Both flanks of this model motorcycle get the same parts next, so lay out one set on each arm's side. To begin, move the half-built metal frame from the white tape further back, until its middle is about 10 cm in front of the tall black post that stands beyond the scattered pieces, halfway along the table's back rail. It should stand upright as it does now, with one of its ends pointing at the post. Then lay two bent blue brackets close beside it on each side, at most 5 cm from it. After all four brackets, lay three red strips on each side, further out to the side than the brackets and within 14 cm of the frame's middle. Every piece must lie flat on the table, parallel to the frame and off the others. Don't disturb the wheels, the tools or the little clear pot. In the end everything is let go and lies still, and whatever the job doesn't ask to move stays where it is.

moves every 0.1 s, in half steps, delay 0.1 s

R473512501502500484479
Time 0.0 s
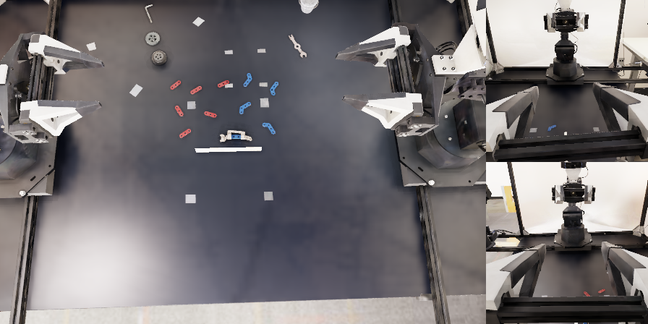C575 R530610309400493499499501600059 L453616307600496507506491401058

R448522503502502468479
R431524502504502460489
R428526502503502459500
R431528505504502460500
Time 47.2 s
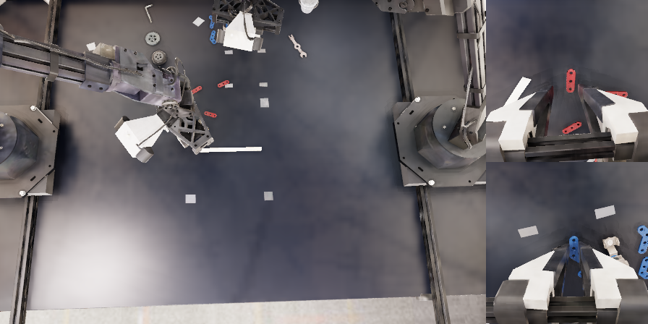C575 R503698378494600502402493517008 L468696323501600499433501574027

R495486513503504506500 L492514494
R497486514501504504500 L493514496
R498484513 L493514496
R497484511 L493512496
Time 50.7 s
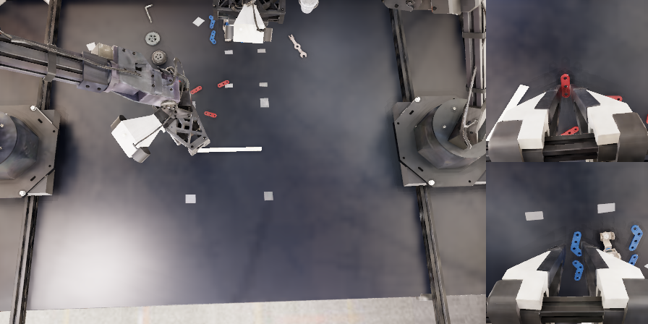C575 R503690377492600500400492494015 L465692324497600499433499574009

R494488426500458500511 L463458568502476496500
R500496434500466500507 L460470565500478497500
R505502435499468499500 L461472567500478497500
R509504434499470499500 L463470568500480497500
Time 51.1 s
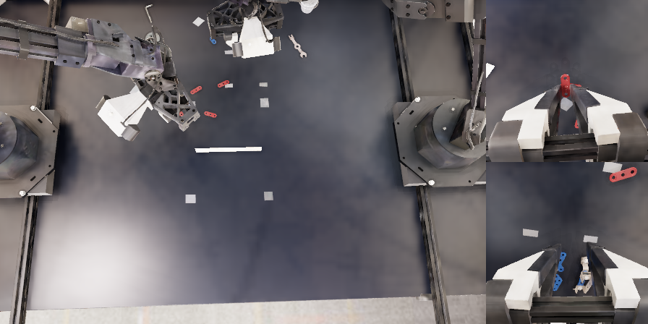C575 R501688366492600499405491471027 L457686336498600499423500564009

R510506430499468499500 L460468574500478497500
R507506449500478497500 L473476553501484499500
R503506448500476497500 L476480556501484499500
R500508445500472497500 L478482564501484499500
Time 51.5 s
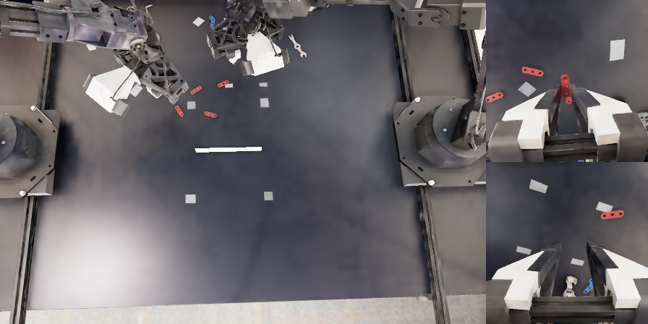C575 R501688358492600498409491460027 L453684344498600498418500557009

R498508433499468499500 L475478581502480496500
R501508449500476497500 L486480563502484496500
R491508450500476497500 L501482565503484494500
R483508450500474497500 L508486572502484496500
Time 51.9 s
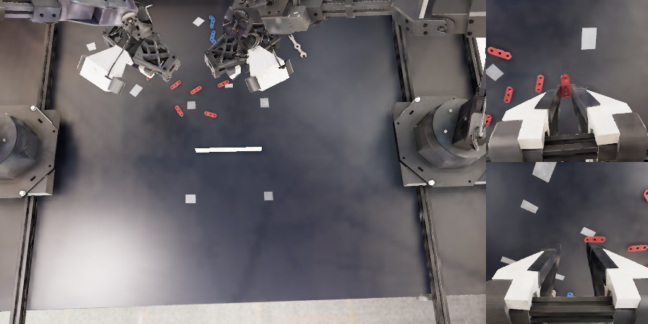C575 R500687349492600497417491445027 L449682355499600498412500547008

R476508443500468497500 L505492589501480499500
R480508456500476497500 L502492567501484499500
R478516463499476496500 L512498565503484497500
R473520462499472496500 L524506571501484499500
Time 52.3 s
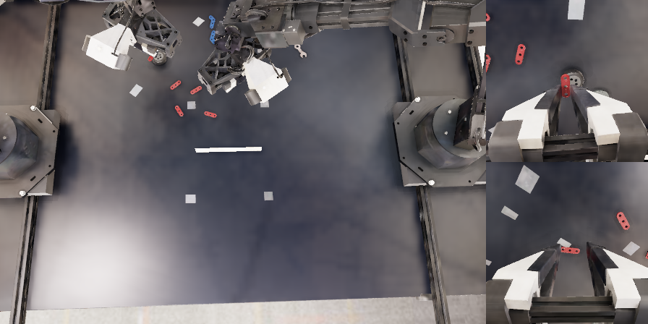C575 R496686343492600496425491435027 L449682365499600498408500540008

R466522458499468496500 L529508586501480499500
R475520465499478496500 L518504563501484499500
R478520471499478496500 L524504563503482497500
R475522471500474497500 L535510566502480496500
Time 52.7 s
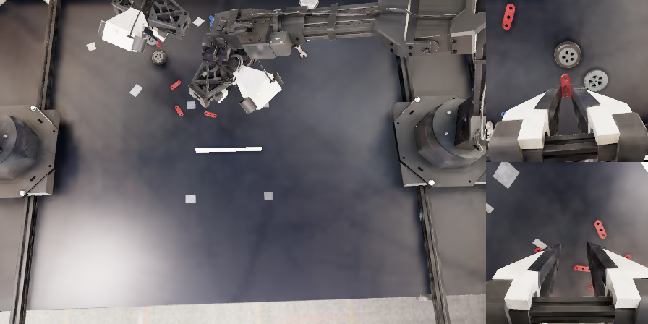C575 R490687338493600495436491423027 L453685376499600498405500531008

R471522469500468497500 L540514578502478496500
R480520473500476497500 L528508559503484497500
R484526477499476496500 L532500557503482497500
R485532481499470496500 L542498565503480497500
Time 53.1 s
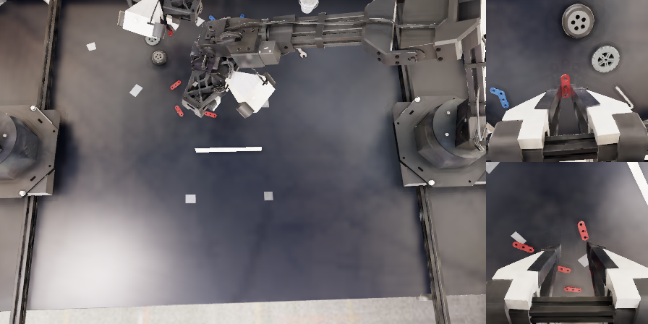C575 R486689335493600494447491416027 L458688384500600498402500522008

R488534484500470494500 L541496569503478497500
R492534486500468497500 L536498565503478497500
R497534489500468497500 L534496556503478497500
R502532490500470497500 L530494549503480497500
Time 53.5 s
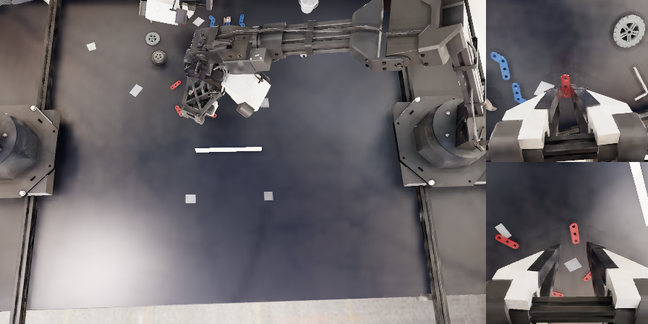C575 R484692333495600493463491407027 L464690393500600498401500510008

R502526493500478497500 L522488540504484496500
R502526493500484497500 L515494530503482494500
R503528494500488497500 L511500526503480494500
R502526496500490497500 L509500521503482497500
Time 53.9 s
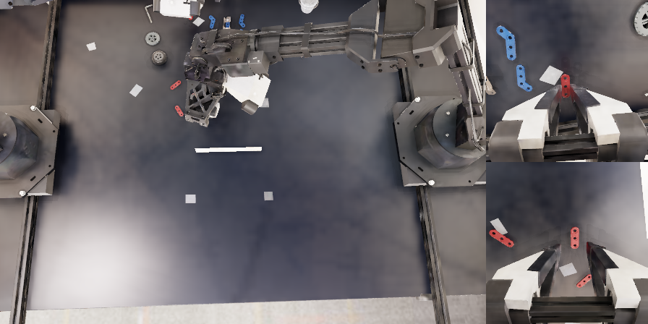C575 R483694334495600492472491404027 L466692396500600497400500501008

R502524496500492497500 L508498520504484496500
R504526493499494496500 L507496519504488496500
R502524493 L507496516504490496500
R503524494 L504500516504492496500
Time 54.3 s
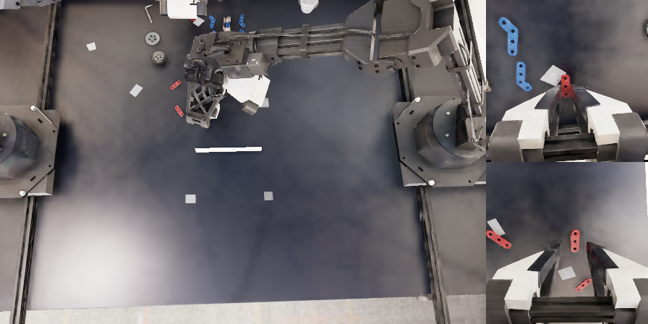C575 R483696333496600492474491404027 L467695396500600498400500494008

R503522494 L505496514504494496500
R503520494 L504492513504496496500
R506520495 L500488514
R504516496 L500488511
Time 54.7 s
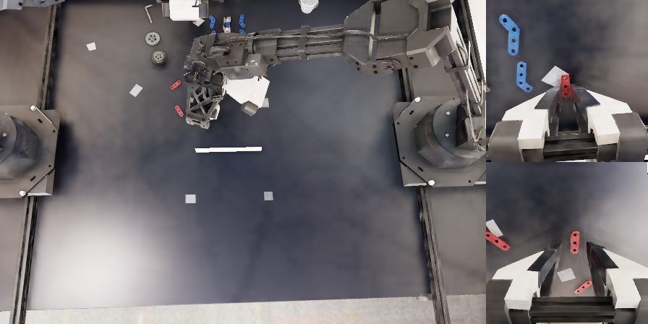C575 R483697333495600492474491404027 L467696397501600498400501493008

R506516495 L500488511
R506516495 L500486511
R504512496 L498488510
R503510494 L503488509
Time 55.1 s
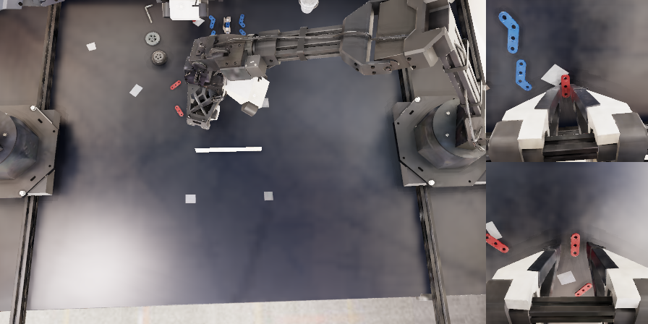C575 R483698333496600492475491404027 L467696397501600499400501492008

R503504497 L503488506
R501504499 L506488503
R503504497 L506488503
R502504496 L504490504
R501504499 L506490503
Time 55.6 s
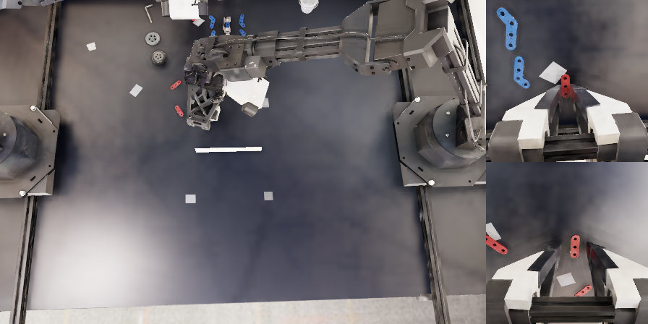C575 R483698333496600492475491404027 L467695398501600499400501491008

R503504497 L504494502
R503504497
R501504499
R503504497
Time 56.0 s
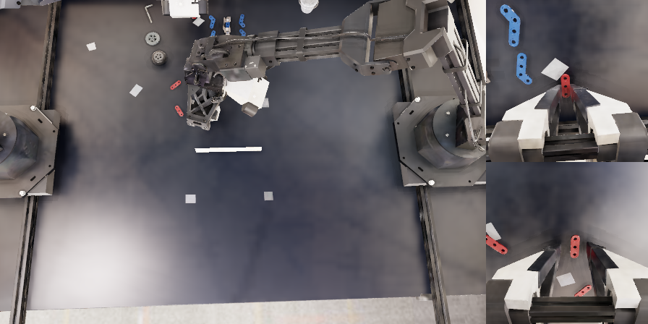C575 R483698333496600492476491403027 L467695398502600500400502491008

R503504497
hold
R501504499
R502504496
R503504497
R501504499
hold
R501504499
R503504497
R501504499501500499485 L497506497499500501500
R500500500501500499485 L497512497
R501504499500500500485 L496514496
R503502506500502500492 L494516497497500503500
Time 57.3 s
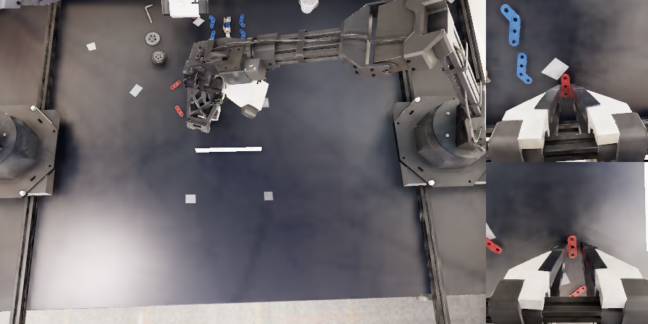C575 R483698331496600492477491403009 L467695398502600500400502491008

R504502510 L493514496496500504508
R504502510 L495514494497500503508
R505488511 L497514497497500503506
R504474510 L497514497
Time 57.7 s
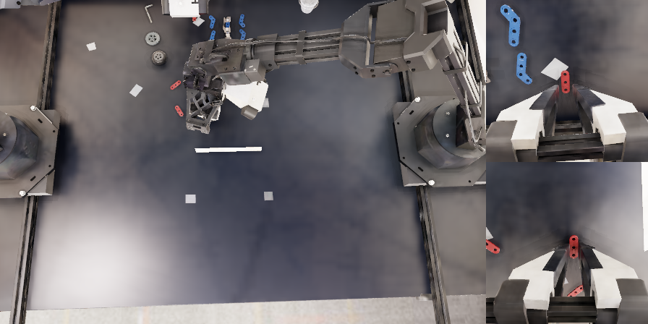C575 R483698331497600492477491403008 L467694398501600499400501491015

R514460520501510499500 L496498496
R518444527501518501500 L497482497499496501500
R533440549501530504500 L492470480499490501500
R548448568501538504500 L488458464500486500500
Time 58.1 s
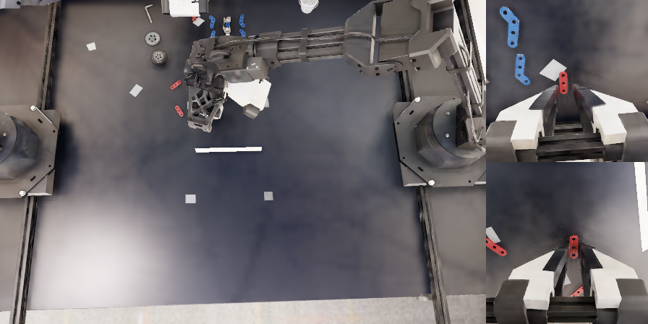C575 R488693333498600492468492406008 L466692397500600498401500487015

R541462563501532504500 L487462466500488500500
R542470565501530504500 L484476449500490500500
R548476565501532504500 L478488430499488499500
R549478564501532504500 L477490426499490499500
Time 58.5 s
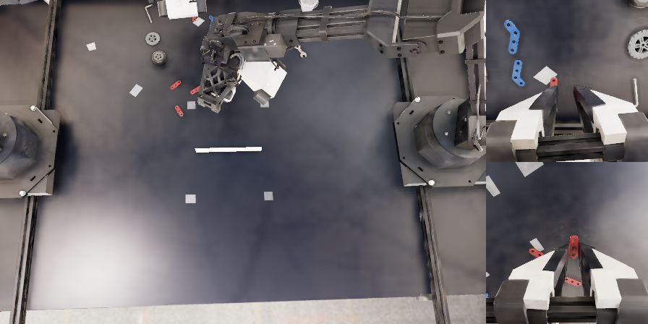C575 R496691342497600493453492412008 L462688388501600498402500478015

R549478572501532504500 L480490420500490500512
R549480572501532504500 L478494416500488500512
R550482574501532504500 L480496412500490500507
R535486555503524503500 L485498437
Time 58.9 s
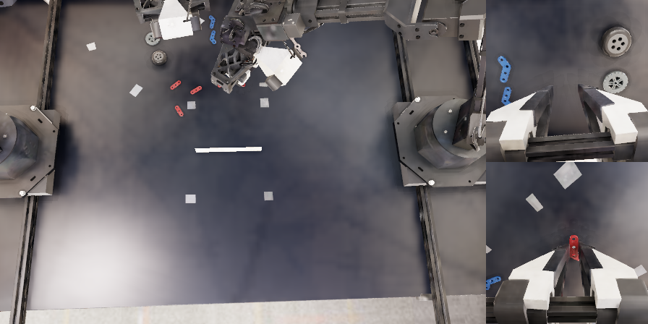C575 R504690353495600494440492421008 L460686374501600499404501471027

R532484555503526503500 L488500437499494501500
R535486560503528503500 L488498426499490501500
R540484572501530504500 L487498413499488501500
R532486563501524504500 L492500433
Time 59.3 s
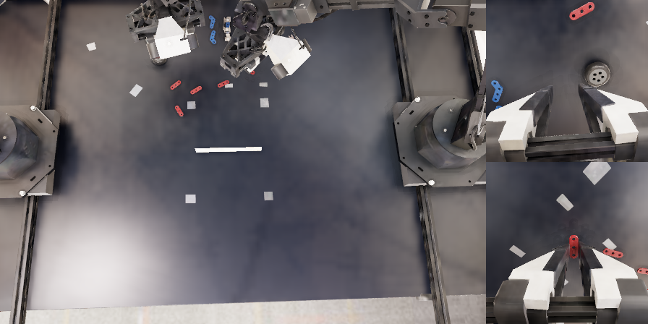C575 R508690359495600495431492428008 L458685364501600499406501465027

R528484564501526504500 L493506435499494501500
R525486564501528501500 L496510426499490501500
R526484577503532503500 L500510412499490501500
R521486566503524503500 L500510434
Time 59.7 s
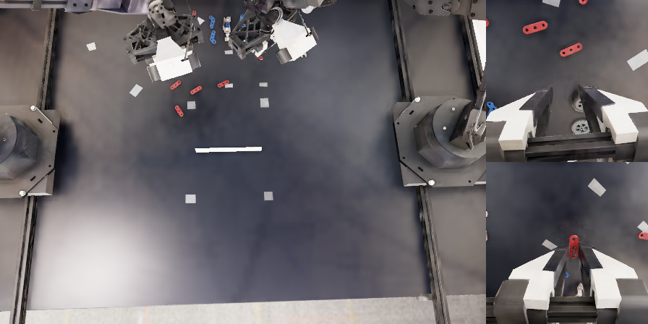C575 R512690368494600495422492438008 L458685352502600499409501459027

R514488573503526503500 L502512435499494501500
R509492579501530501500 L502516429497488503500
R509492585500532503500 L505518424497488503500
R507494592501536501500 L506526422499488501500
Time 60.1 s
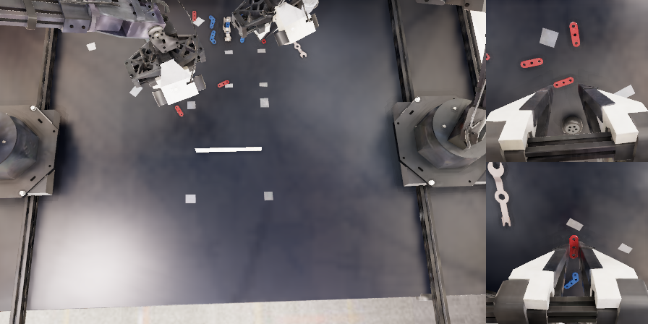C575 R514689379493600497414492449008 L460686341501600499412501453027

R502494592501538501500 L503532434499486501500
R498494574503530503500 L503528451499490501500
R500498564503530503500 L498534469498490504500
R498498557503532503500 L493540484498488504500
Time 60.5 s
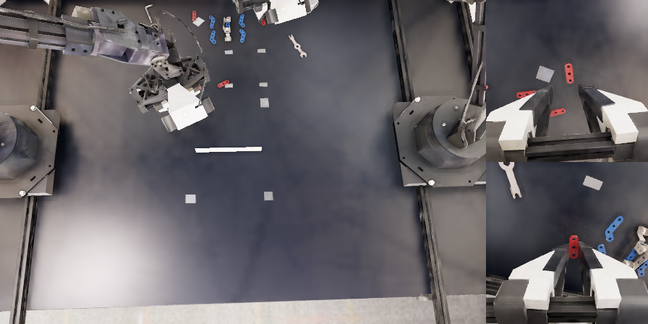C575 R513691391492600498406492467008 L463689332503600500416503445027

R499500554501530501500 L489544491497488506500
R502496540501522501500 L487536493497492506500
R503502530501524501500 L486532494497496506500
R502504523503526503500 L489530494
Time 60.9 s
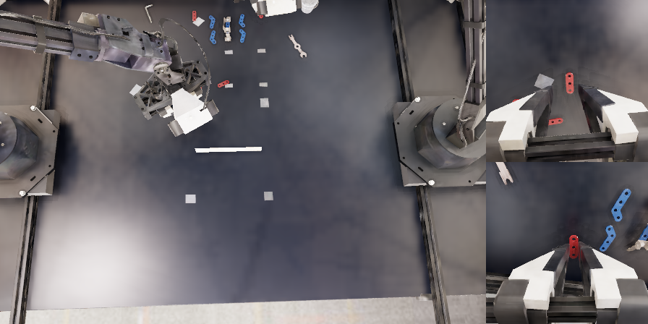C575 R513692394493600499403493478008 L463692332503600500419502442027

R504506521503528503500 L489530494498496504500
R504504521503522503500 L486528494498498507500
R508506517501516501500 L486528494498498507500
R508508517501512501500 L486526494498500507500
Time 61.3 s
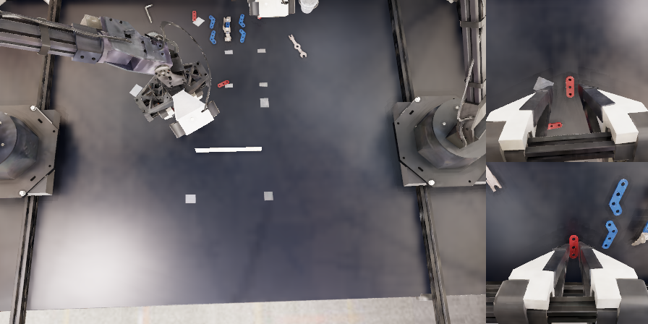C575 R512695395492600500401492489008 L463694332503600500420502440027

R509508516503512503500 L489526494
R510508513501512501500 L489526494
R511502512501510501500 L487522495
R511500512500506500500 L489520494
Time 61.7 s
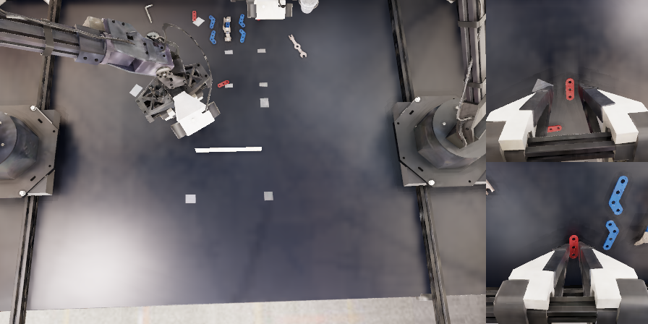C575 R512696395492600501401492492008 L463695332503600500420502440027

R510498513 L487518495
R510496513 L486518494
R510494513 L486518494
R508494512 L490514495
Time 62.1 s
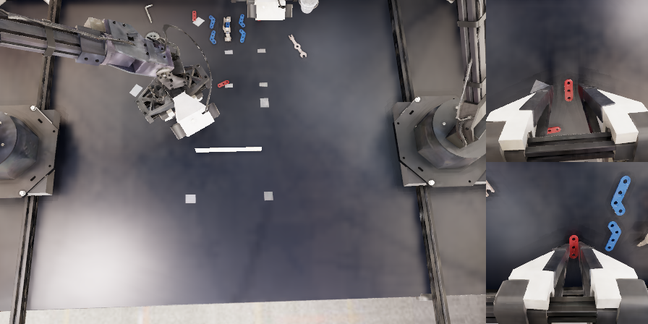C575 R513697396492600501401492493008 L462696331501600499420500440027

R504494507 L494510497
R500494503 L497504497
R499494501 L496504498
R499494501 L497504497
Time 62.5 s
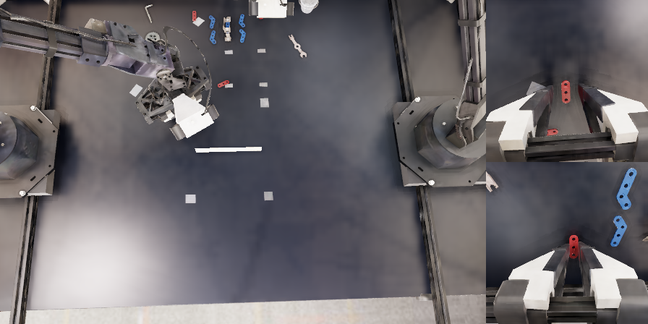C575 R513696397492600501400492494008 L461697331501600499420500440027

R499494501 L496504498
R499496501 L496504498
R499494501 L497504497
R500494503 L496506498
R499494501
L497504497
L497504497
L497504497
L497504497
L496506498
R500506497 L499498501
R501510499 L498494504
R503512497499500499500 L501494507
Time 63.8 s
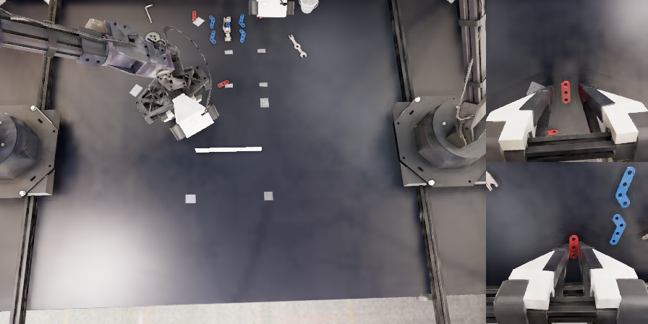C575 R513696397491600501401491494008 L461697331501600499420500440027

R504514496 L504496510501500499500
R506512495497500497508 L504500510
R504512496497500497508 L505504509
R506512495497500497506 L505502509500500497485
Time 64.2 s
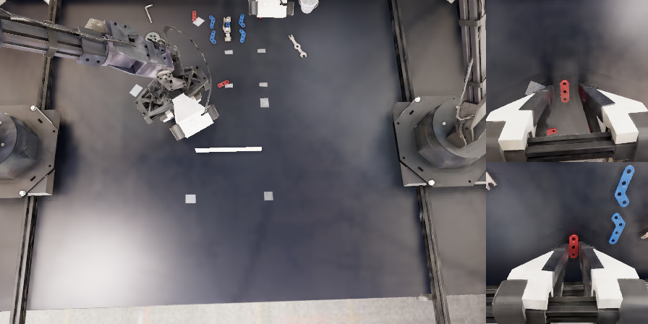C575 R513696397491600501401491494015 L461697332501600499420500441024

R503510497 L504502507499500499485
R504502496497504497500 L500502506500500500485
R503490497499508499500 L501502507500498500492
R502480496499520499500 L501502507
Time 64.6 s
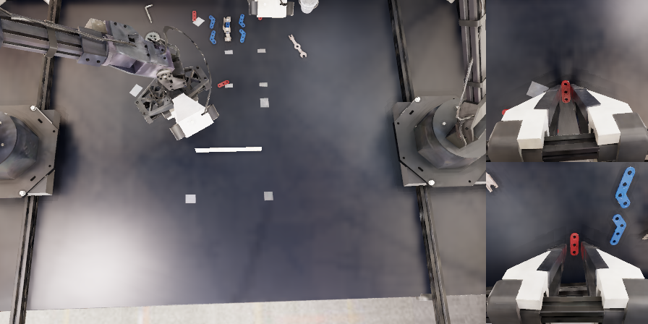C575 R514696396492600501400492496015 L461697332501600499419500441008

R502470496500530500500 L501502507
R500462483500534500500 L501486507
R502464468501534501500 L501472507
R506472448501534499511 L505454523501504499500
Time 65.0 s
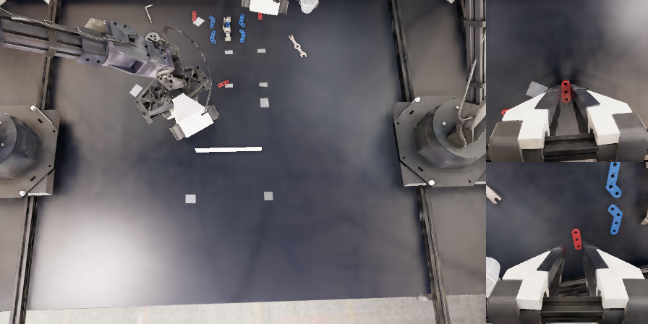C575 R515691395493600502402493519015 L461696331499600499419499441008

R500480434501532499511 L512438539502508496500
R499490426500528500507 L515444565502514493500
R501494428501526501500 L515458582502516496500
R503498442501520501500 L515470574502514496500
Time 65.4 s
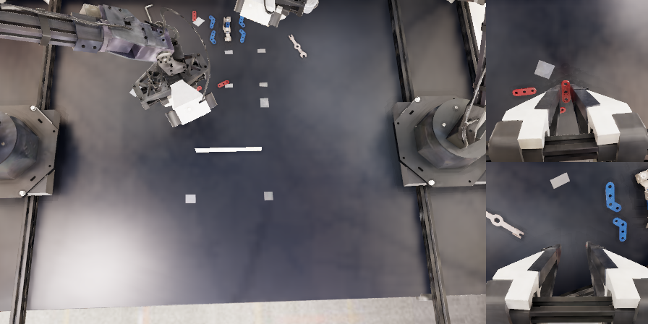C575 R516689384494600503409493540027 L462689340500600499415500448008

R502498443500518500500 L513482575500514497500
R503500442500520500500 L512490580500516497500
R504502441501520499500 L513492587500514497500
R503502436501520499500 L514492591502514496500
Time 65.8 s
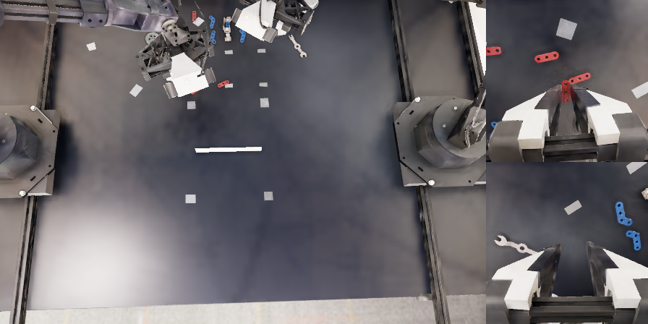C575 R518688375494600504415493553027 L463688353501600499410500457008

R502502438500520500500 L513492589501516499500
R503502439500520500500 L513492589501516499500
R504502441500522500500 L512492591501516499500
R503504442500524500500 L513490589502518496500
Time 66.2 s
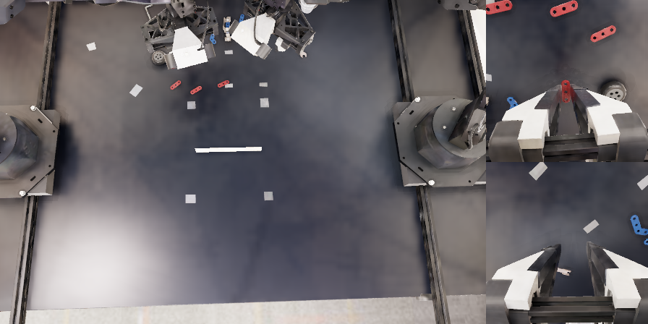C575 R518688366495600505425493566027 L465689368501600499406500467008

R503504451501520499500 L512490577502516496500
R504504455501518499500 L511494567500514497500
R504506458500518500500 L511498555501514499500
R501506463500518500500 L510496548501514499500
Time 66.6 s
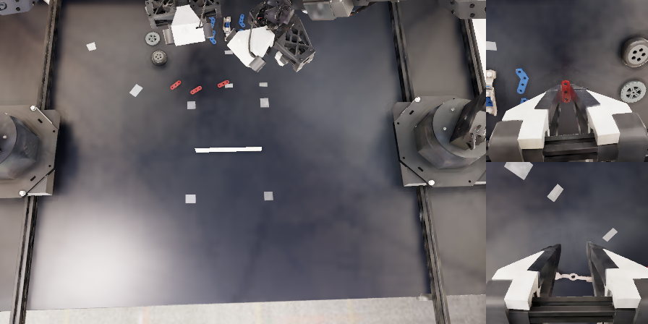C575 R519688358496600506436493576027 L467690380501600498403501477008

R501506472500512500500 L508492534503510497500
R501506472500512500500 L505498526503512497500
R502506473500516497500 L504502518502514496500
R502506473500516497500 L505504517502514496500
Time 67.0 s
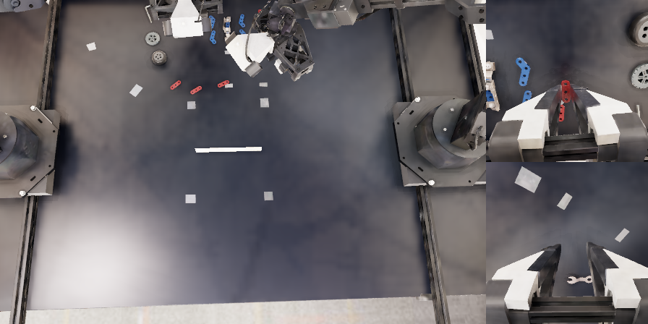C575 R519688354496600506447493584027 L467692384501600498401500486008

R502506476500512497500 L504502516502510496500
R502504479500506500500 L504500513503506497500
R501506477500502500500 L504502510
R499506479500502500500 L503504509503504497500
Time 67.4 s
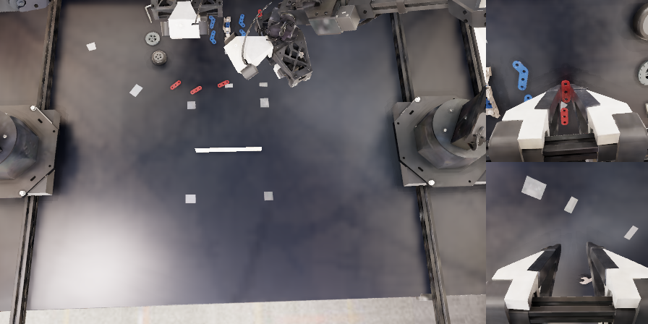C575 R520687352497600507452493587027 L467695385501600499401501489008

R498508480 L503502509
R499508487 L503496506
R499506490 L498496504
R499506490 L498492504
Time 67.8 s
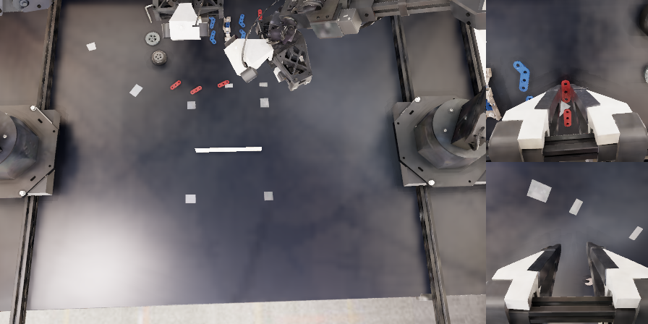C575 R520688351497600507453493588027 L468696386502600499400502490008

R499506490 L497492503
R497506491 L498492504
R499506493 L498490504
R500506494 L498490504
R500506497 L498492504
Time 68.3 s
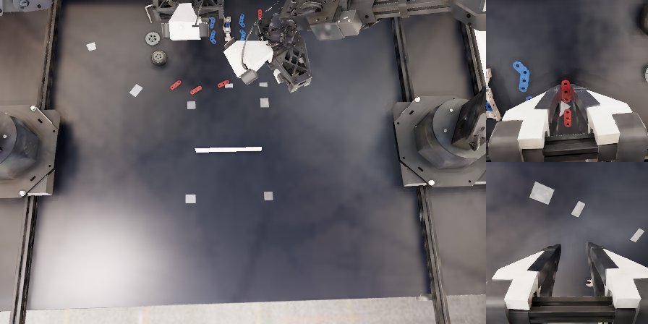C575 R520688350497600507452493587027 L468696386502600499400502491008

R501504499 L500492503
R500504500 L501492501
R501504499 L500494500
R501504501 L501494501
L501492501
L501496501
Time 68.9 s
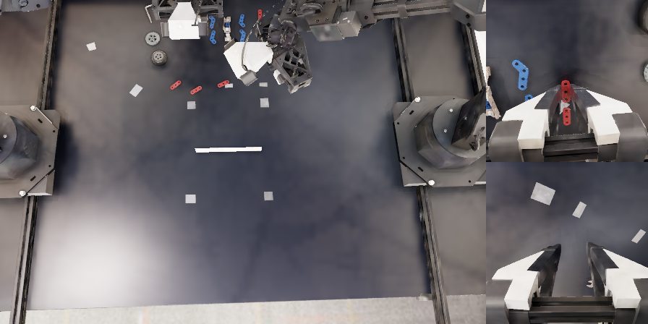C575 R520688349497600506452493587027 L467695386502600500400502491008

hold
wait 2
L500504500499500501500
L499508499
L499510499
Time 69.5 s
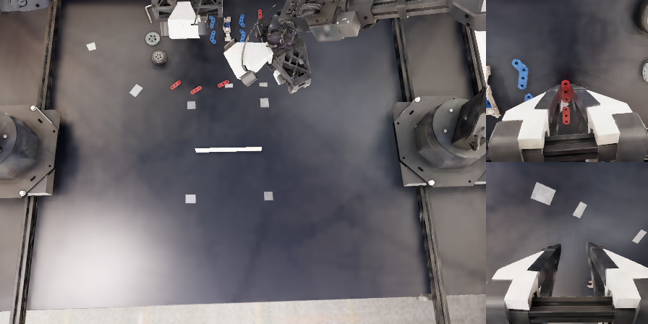C575 R520688349497600506452493587027 L467695386502600499400502491008

L500512500
R492498500 L500512500499500501508
R483498500 L499510499499500501508
R470498501 L499510499499500501506
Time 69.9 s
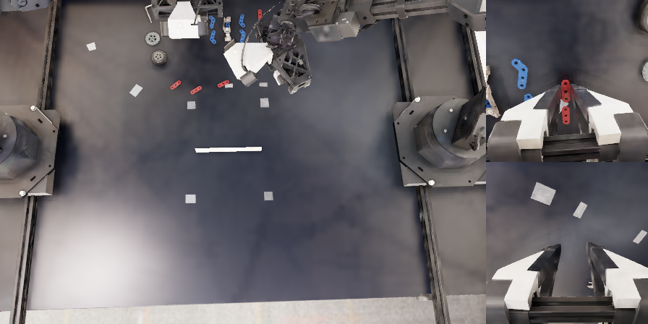C575 R519689349498600506452493587027 L467695386502600499400502491015

R459496500 L499510499
R450496500 L499494499499504501500
R442494500 L499476499499508501500
R434494500 L479466490499522501500
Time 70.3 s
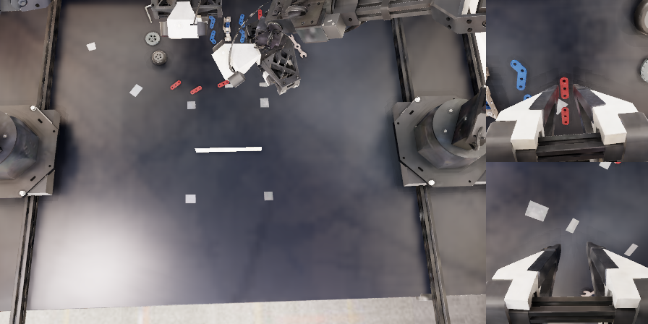C575 R512689349498600506452494587027 L466694385500600498400500493015

R428494499 L462454481500532497500
R432496498 L443456472500534497500
R436494500 L433464467500530500500
R442492500 L436472467500524500500
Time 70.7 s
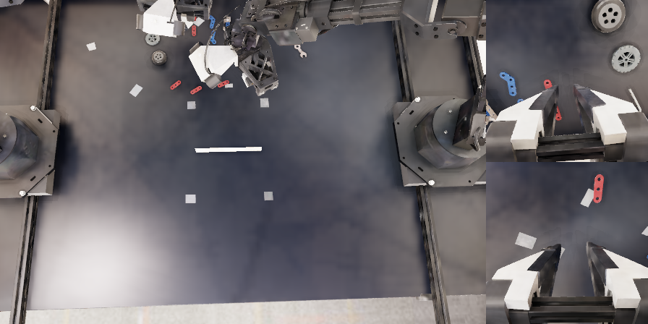C575 R502690349498600506452494587027 L459687382501600498401501514015

R450494500 L435474463500524500512
R453496500 L432476460500526500512
R456500500 L428476458500526500507
R467494501 L450486470499516501500
